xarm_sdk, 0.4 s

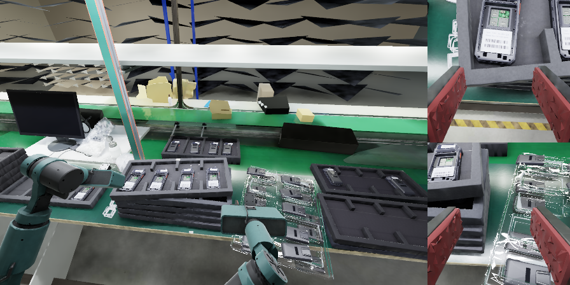R 644 -97 237, 83 -3 -56, -5 -100 -2, 43. L 732 362 235, 57 -3 -82, -5 -100 0, 43. Base. Camera 299 0 709, 83 0 -56, 0 -100 0
right.set_servo_cartesian([644.1, -97.2, 237.3, -178.3, -56.0, -4.2])
right.set_gripper_position(426)
left.set_servo_cartesian([731.5, 361.6, 235.5, 179.8, -35.1, -2.9])
left.set_gripper_position(424)
base.move(0.0, 0.0, 0.0)

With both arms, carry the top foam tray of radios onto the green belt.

right.set_servo_cartesian([644.1, -97.1, 237.4, -178.2, -56.0, -4.2])
right.set_gripper_position(412)
left.set_servo_cartesian([731.7, 361.3, 235.5, 179.8, -35.1, -2.9])
left.set_gripper_position(417)
base.move(20.0, -3.9, 0.7)
